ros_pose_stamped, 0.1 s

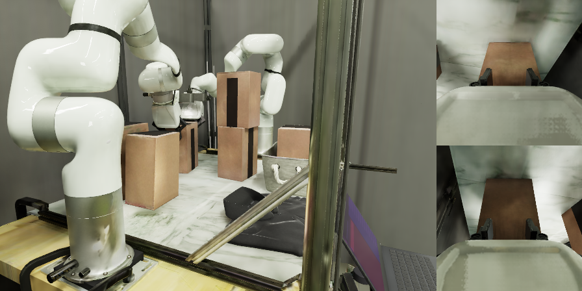R 277 -220 155, -12 55 -83, -98 -21 0, 50. L 238 -35 156, 7 -36 -93, 98 20 0, 51. Camera -413 853 330, 44 -88 -19, -90 -44 0
right_pose: {position: {x: 0.2771, y: -0.2200, z: 0.1552}, orientation: {x: -0.744, y: 0.600, z: 0.228, w: 0.186}}
right_gripper: {position: 0.0499}
left_pose: {position: {x: 0.2381, y: -0.0351, z: 0.1555}, orientation: {x: 0.619, y: 0.762, z: -0.120, w: 0.145}}
left_gripper: {position: 0.0509}

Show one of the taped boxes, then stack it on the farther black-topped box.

right_pose: {position: {x: 0.2770, y: -0.2190, z: 0.1533}, orientation: {x: -0.745, y: 0.599, z: 0.227, w: 0.186}}
right_gripper: {position: 0.0501}
left_pose: {position: {x: 0.2383, y: -0.0362, z: 0.1528}, orientation: {x: 0.619, y: 0.762, z: -0.121, w: 0.146}}
left_gripper: {position: 0.0496}
